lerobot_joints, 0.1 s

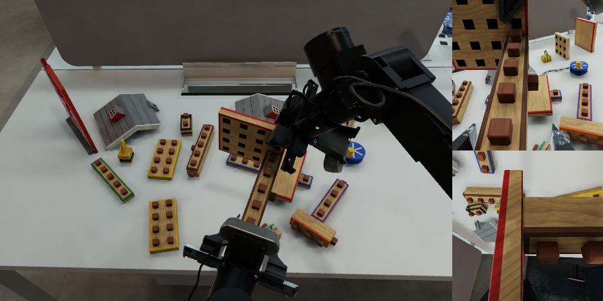R joints 24 108 118 -67 -19 138, 396 -58 262, 32 51 -80, -93 35 -15, 16. L joints -73 87 41 32 -55 -3, 249 -21 203, 94 -30 -14, -31 -94 -13, 54. Camera -1 -1 701, 64 4 -77, 2 -100 -3
{"right_j1.pos": 24.5, "right_j2.pos": 108.0, "right_j3.pos": 118.0, "right_j4.pos": -67.0, "right_j5.pos": -18.9, "right_j6.pos": 137.7, "right_grip.pos": 18, "left_j1.pos": -73.1, "left_j2.pos": 87.0, "left_j3.pos": 41.4, "left_j4.pos": 32.1, "left_j5.pos": -55.1, "left_j6.pos": -3.2, "left_grip.pos": 61}

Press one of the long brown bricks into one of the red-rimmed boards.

{"right_j1.pos": 24.4, "right_j2.pos": 107.8, "right_j3.pos": 117.9, "right_j4.pos": -67.5, "right_j5.pos": -19.4, "right_j6.pos": 137.8, "right_grip.pos": 0, "left_j1.pos": -73.8, "left_j2.pos": 86.0, "left_j3.pos": 40.6, "left_j4.pos": 32.9, "left_j5.pos": -55.9, "left_j6.pos": -3.5, "left_grip.pos": 62}
